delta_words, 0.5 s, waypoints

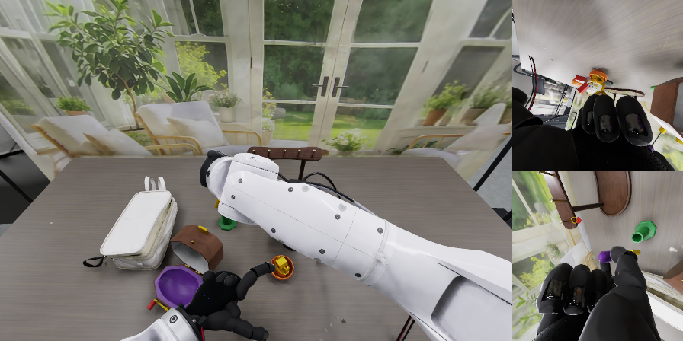R -81 421 399, 16 94 30, 60 15 -78, 14, tips -12 -138 204, -2 -152 194, -10 -118 108, 4 -115 107, 15 -113 96. L 2 527 151, 78 61 -9, 20 -11 97, 91, tips -63 103 195, -44 215 193, -8 128 111, 4 125 96, 20 119 86. Camera 616, 0 68 73, 100 0 0

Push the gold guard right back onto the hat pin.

R left 17 down 10 away 8 tipaway 6 ccw 6 tipright 20 close 14t500500500 L right 0 tipaway 0 open 2t501500500i501499500
